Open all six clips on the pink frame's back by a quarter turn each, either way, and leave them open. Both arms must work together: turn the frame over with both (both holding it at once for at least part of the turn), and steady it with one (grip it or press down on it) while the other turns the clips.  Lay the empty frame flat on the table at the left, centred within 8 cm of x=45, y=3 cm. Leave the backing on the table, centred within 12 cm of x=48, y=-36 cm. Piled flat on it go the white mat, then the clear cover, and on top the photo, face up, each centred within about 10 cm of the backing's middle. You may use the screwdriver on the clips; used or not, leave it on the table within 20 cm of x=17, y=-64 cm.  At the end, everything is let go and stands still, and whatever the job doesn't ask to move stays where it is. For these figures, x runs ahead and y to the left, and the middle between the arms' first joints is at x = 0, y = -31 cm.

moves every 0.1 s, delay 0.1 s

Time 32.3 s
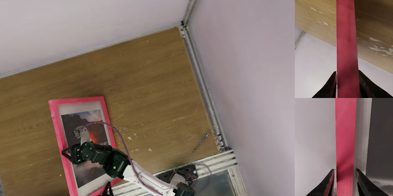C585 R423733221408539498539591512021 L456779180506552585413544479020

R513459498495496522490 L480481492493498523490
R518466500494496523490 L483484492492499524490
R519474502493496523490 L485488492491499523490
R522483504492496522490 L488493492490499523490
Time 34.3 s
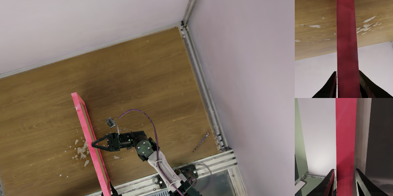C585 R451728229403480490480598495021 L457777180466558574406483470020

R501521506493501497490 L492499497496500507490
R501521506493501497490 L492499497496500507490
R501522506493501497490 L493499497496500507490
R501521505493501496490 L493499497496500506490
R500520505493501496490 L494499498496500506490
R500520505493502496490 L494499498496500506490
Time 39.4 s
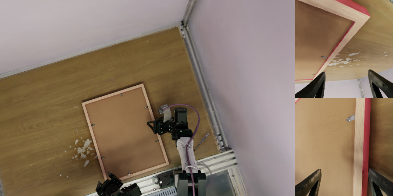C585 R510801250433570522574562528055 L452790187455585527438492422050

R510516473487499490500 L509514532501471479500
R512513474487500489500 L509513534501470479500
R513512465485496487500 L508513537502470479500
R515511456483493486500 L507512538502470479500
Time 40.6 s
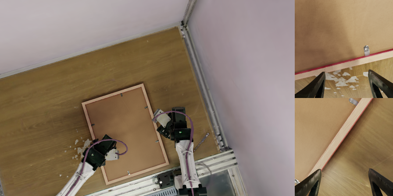C585 R521794247469593517549500587055 L442797214486599494512496401050

R495501447499450476500 L497502540507479486500
R497506447500451474500 L504501529507487490500
R500518441497453475500 L511500520507493493500
R503529435494456475500 L514499515507496494500
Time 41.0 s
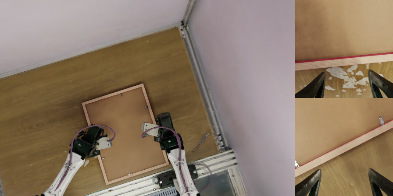C585 R516791242483596523498476597055 L437798220494600493527495404050

R508528444490471481500 L513498516507497495500
R510521456487484487500 L512499516507497496500
R512514466486495492500 L512498516507497496500
R511512468485499495500 L511499515507497496500
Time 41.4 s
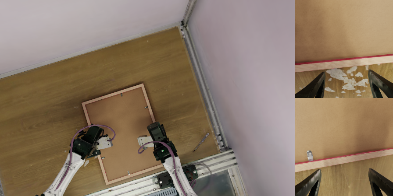C585 R516795237490596525471473592055 L438798220495600493527495404050

R510513466484500496500 L511499514507497496500
R509513464484501496500 L511499514507497496500
R509513464483501497500 L511499514507497496500
R509513463483502497500 L511499514507497496500
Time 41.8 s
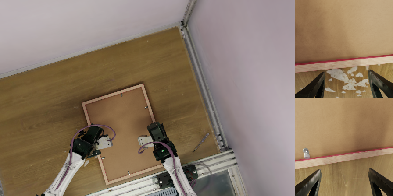C585 R516794237490596526470472591055 L438798221495600493527495404050

R509513463483502497500 L511499514507497496500
R509513463483502497500 L510499513506497497500
R509513463483502497500 L507499510505498497500
R509513462482502497500 L504499508504499498500
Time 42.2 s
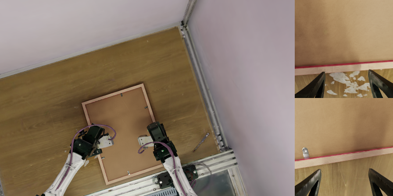C585 R516794237490596526469472591055 L440798223497600497529498404050

R509513462482502497500 L502499506
R509513462482502497500 L502499504
R509513462482502497500 L501499503
R509514462482502497500 L501499503
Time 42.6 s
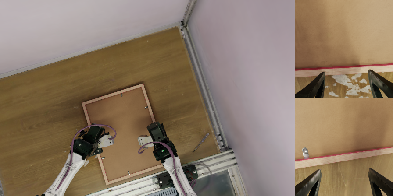C585 R516794237491596526469473591055 L440798223498600498529499404050

R510513463483502496500 L500499502
R509512465484502496500 L500499502
R508510468485502497500 L500499502
R508510469485502497500 L500499502
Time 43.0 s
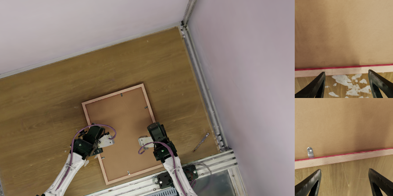C585 R517795236491597524469474592055 L440798224498600498529499404050

R508510469485502497500 L500499502
R508510469485502497500 L500499502
R508510469486502497500
R507510469486502497500
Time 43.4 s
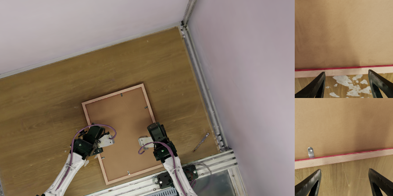C585 R517795235492597523469475592055 L441798224498600499529499404050

R507509471486502497500
R506507474487501498500
R506507475488501498500
R506507476488501498500
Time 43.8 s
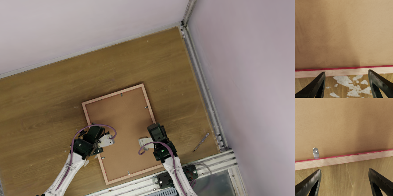C585 R517796234492597521470477593055 L441798224498600499529500404050

R506507476489501498500
R506506476489501497500
R499509473487500497471 L496501494502497499460
R493511470486499497471 L492503488504496498460
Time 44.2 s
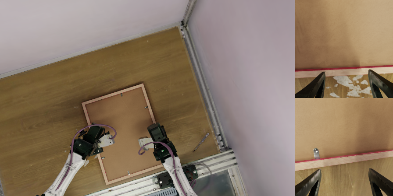C585 R517796234492597521470477592046 L441799224499600499529500404036

R494511471486499497481 L492506487502496499464
R499509474487501497500 L495503494502497499490
R505507478488503497500 L501502504
R506505479489502497500 L500506502500499500500
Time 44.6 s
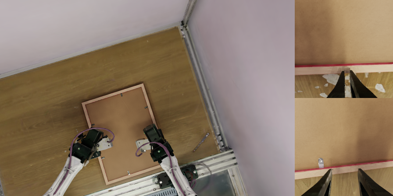C585 R514797232491598519468479592027 L439801220499600500532500405000

R506505479489502497500 L499508499
R506505479489501496500 L497510497497499502500
R506505479489501496500 L496515496495499502500
R506505479489501497500 L495521494494499503500
R506505479489501496500 L496520494494500503500
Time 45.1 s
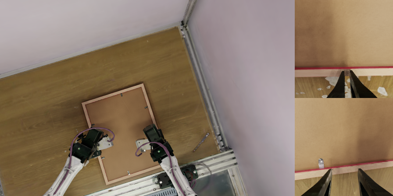C585 R514797232491598519468480593027 L439802220499600499532500405000

R506505479489501496500 L497517495495500503500
R506505479489501497500 L497515495495500503500
R507505479489501497500 L496515495495500502500
R507505479489501497500 L496515496496500502500
R507505479489501496500 L496515496496500502500
R507505479489501496500 L497516495496500502500
R507505479489501496500 L497516494495500503500
R507505479489501497500 L496516494495500503500
R507505479489501497500 L496516494495500503500
R506504481490501497500 L496515495495500502500
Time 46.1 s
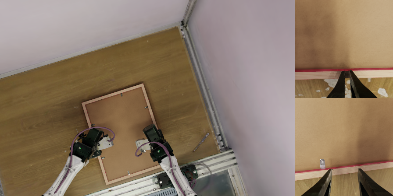C585 R514798231492598517468481593027 L439802220499600499532500405000

R506504482491501497500 L496515495495500502500
R506503483491501497500 L496515495495500502500
R506503483491501497500 L497515495496500502500
R506503483491501497500 L497515495496500502500
R505503483492501497500 L497516495495500502500
R505503484492501497500 L496515495495500503500
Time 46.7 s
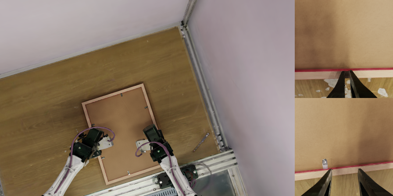C585 R514798231492598516468482593027 L439802220499600499532500405000

R505503484492501497500 L496515494495500503500
R506503484492501497500 L497515495495500502500
R506503484492501497500 L497515495496500502500
R506503484492501497500 L496515495496500502500
R506503484492501497500 L497516495495500502500
R506503484492501497500 L496516495495500503500
R506503484492501497500 L496516494495500503500
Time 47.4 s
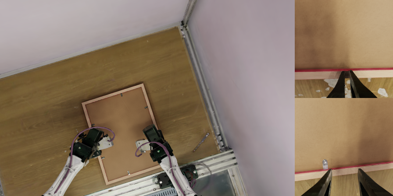C585 R514798230492599515469483593027 L439802220499600499532500405000

R505503485492500497500 L497515495495500502500
R504502488494500498500 L496515495496500502500
R503501492496500499500 L496515496496500502500
R501499496 L497516495496500502500
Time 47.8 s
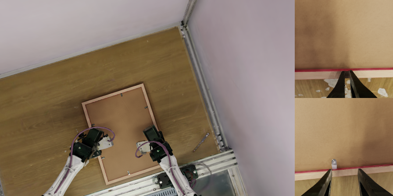C585 R515799227494599511469488594027 L439802220499600499532500405000

R501499497 L496516494495500503500
R501499497 L496516494495500503500
R501499497 L496516494495500503500
R501499498 L496516495495500503500
R501499498 L496515495495500503500
R501499498 L496516495495500502500
R501499498 L496515496496500502500
R501499498 L496515496496500502500
R501499498 L497515495495500502500
L496516495495500503500
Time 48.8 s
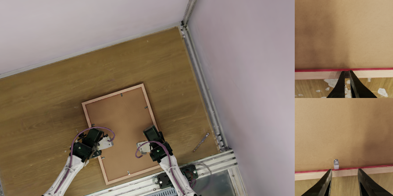C585 R515799227494599510469489594027 L439802220499600499532500405000

L496516494495500503500
L497516495495500502500
L497515495496500502500
L496515496496500502500
R499499502 L497516495495500502500
R499499502 L496516495495500503500
R499499502 L497515494495500503500
R500499502 L497515495495500502500
R499499502 L496515496496500502500
R500499502 L496515496496500502500
R499499501 L497516495496500502500
R500499502 L497516495495500503500
R499499501 L496516494495500503500
R499499502 L496515494495500503500
R499499501 L496516495495500502500
R500499502 L496515496495500502500
L496515496496500502500
R499499502 L497515495496500502500
R499499501 L497515495496500502500
R501507499496500498500 L496516495495500503500
R504515496492500495500 L496516494495500503500
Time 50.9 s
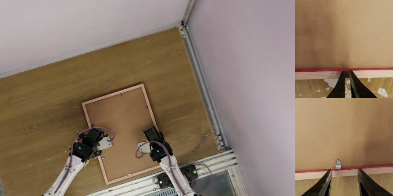C585 R515800226495600508469491595027 L439802220499600499532500405000

R504517495491500495500 L496516494495500503500
R504515494492499495500 L496515495495500502500
R502509497496499497500 L496515495495500502500
R502507498497499498500 L496516495495500502500
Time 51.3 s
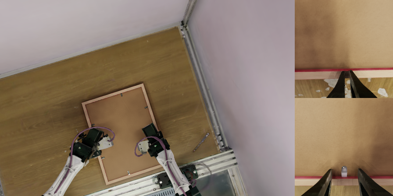C585 R516804225500600500468500595027 L439802220499600499532500405000

R502507498497500498500 L497515495496500502500
R503508497497500498500 L497515495496500502500
R503508496497499498500 L497516495495500502500
R503508496497499498500 L496516494495500503500
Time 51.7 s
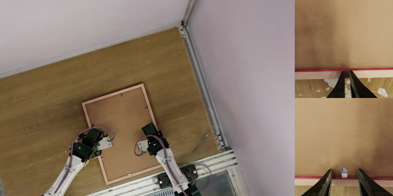C585 R516804225501600499468501595027 L439802220499600499532500405000

R503508496497499498500 L496516494495500503500
R503508496497499498500 L497515495495500502500
R503508496 L496515495495500502500
R503508496 L496515495496500502500
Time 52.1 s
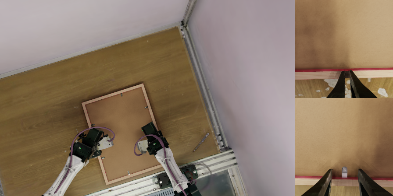C585 R516804225501600498468502595027 L439802220499600499532500405000

R503508496 L497516495496500502500
R503508496 L497516495495500502500
R503508496 L496516494495500503500
R503508496498500499474 L496516494495500503500
R503508496498500499474 L497516494495500503500
R504508494498500498485 L496515495495500502500
R503508495 L496515495495500502500
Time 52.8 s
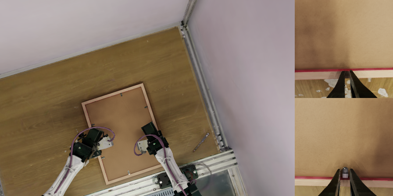C585 R516804225501600498468502595006 L439802220499600499532500405000

R503508495 L496515495495500502500
R504508496 L497515495495500502500
R504508496498523498496 L497515495495500502500
R504508496499546498496 L497515495495500502500
R504508496499568497496 L497515495495500502500
R503508496499580497496 L497515495495500502500
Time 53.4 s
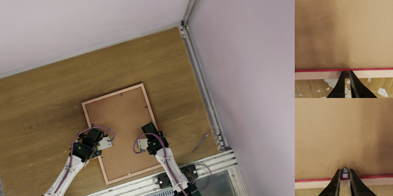C585 R516804225501600498494502600006 L439802220499600499532500405000

R503508496500585497496 L497515495495500502500
R503508497500590496495 L497515495495500502500
R504508497500592496496 L497515495495500502500
R504508498500592496496 L497516495495500502500
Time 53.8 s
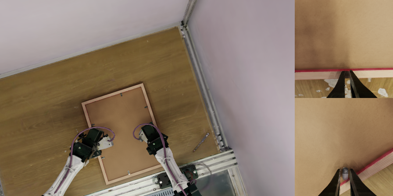C585 R516804224501600497564502577006 L439802220499600499532500405000

R505508499500569496496 L498515495495500502500
R505508499500546496496 L498515495495500502500
R505508500500525496496 L497515495495500502500
R505508500500514497496 L497515495496500502500
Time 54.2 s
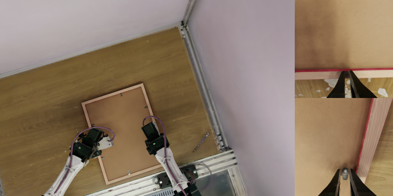C585 R515804224500600496595501532006 L439802220499600499532500405000

R505508500500507497496 L497515495495500502500
R505508500500504497496 L497516495495500502500
R505508499500503497496 L497515495495500502500
R505508500500502497496 L497515495495500502500
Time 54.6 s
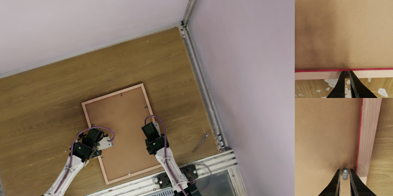C585 R515804224500600496596501528006 L439802220499600499532500405000

R500494504505501501514 L497516495495500502500
R495480509511500506508 L497515495495500502500
R495476510513504507506 L497515495495500502500
R496475512513508507500 L498515495495500502500
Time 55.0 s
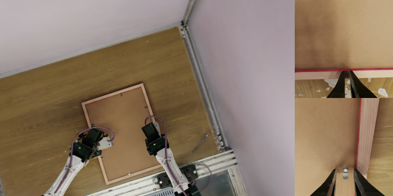C585 R514799225495600504596503527013 L439802220499600499532500405000

R495484521507522504500 L497516495495500502500
R493493531501535502500 L497515495495500502500
R490496542498546501500 L497515495495500502500
R490498546497551501500 L498515495495500502500
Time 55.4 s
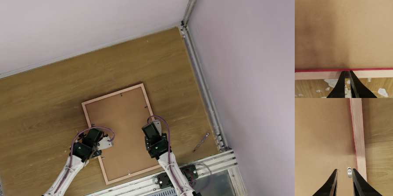C585 R511796232494600507600506505013 L439802220499600499532500405000

R491498546498553501500 L498515495496500502500
R492497545498555500500 L497516495495500502500
R493497544497555500500 L497516495495500502500
R493498543496556500500 L496516495495500502500
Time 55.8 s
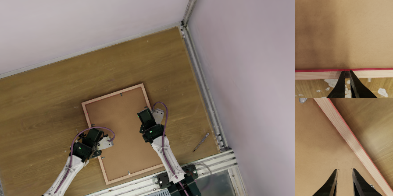C585 R506795247495600506590507457013 L439802220499600499532500405000

R494499543496556500500 L497516494495500502500
R494500543496556500500 L497516495495500502500
R493506543496551499500 L497516494495500502500
R493512543496547499500 L497515495495500502500
